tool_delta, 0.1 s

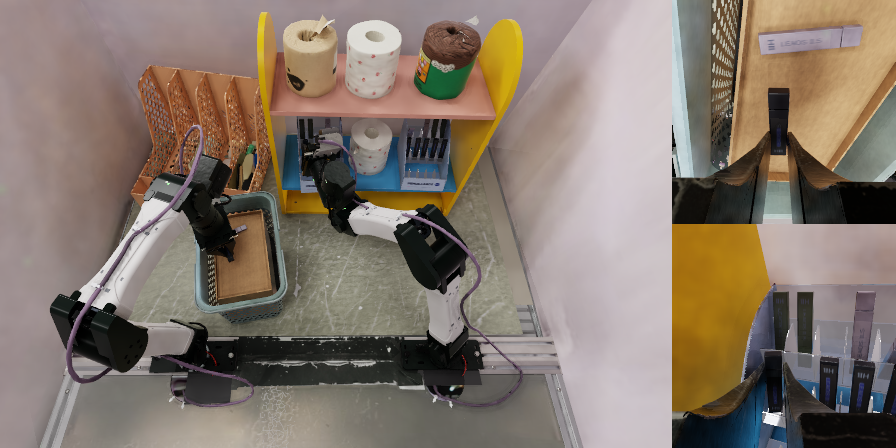R -55 715 660, -35 -15 92, 92 15 37, 13. L -228 759 377, 1 98 21, 91 -10 41, 12. Camera 951, 3 86 51, 100 -3 0

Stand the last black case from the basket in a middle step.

R498501500500499500487 L505504482494505499488
